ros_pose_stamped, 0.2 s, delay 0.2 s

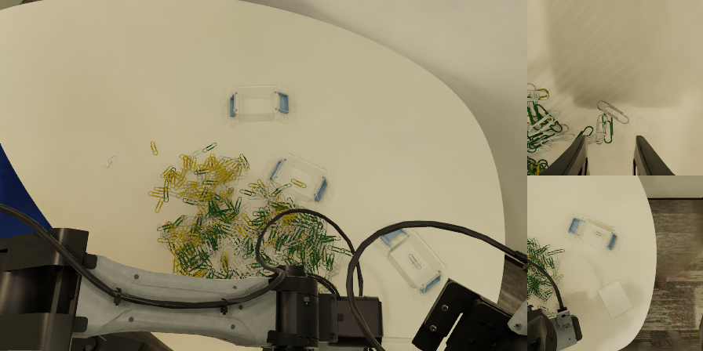R 275 -274 309, 45 0 -90, 2 -100 1, 98. L 197 -117 44, 2 -8 -100, -96 -28 0, 29. Camera 131 -103 799, 32 19 -93, 52 -85 0
right_pose: {position: {x: 0.2749, y: -0.2741, z: 0.3087}, orientation: {x: 0.973, y: 0.010, z: 0.229, w: 0.004}}
right_gripper: {position: 0.0982}
left_pose: {position: {x: 0.1971, y: -0.1167, z: 0.0443}, orientation: {x: 0.798, y: -0.601, z: 0.033, w: 0.025}}
left_gripper: {position: 0.0293}

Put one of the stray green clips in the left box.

right_pose: {position: {x: 0.2748, y: -0.2740, z: 0.3088}, orientation: {x: 0.973, y: 0.011, z: 0.229, w: 0.004}}
left_pose: {position: {x: 0.1968, y: -0.1081, z: 0.0380}, orientation: {x: 0.811, y: -0.585, z: 0.023, w: 0.011}}
left_gripper: {position: 0.0298}
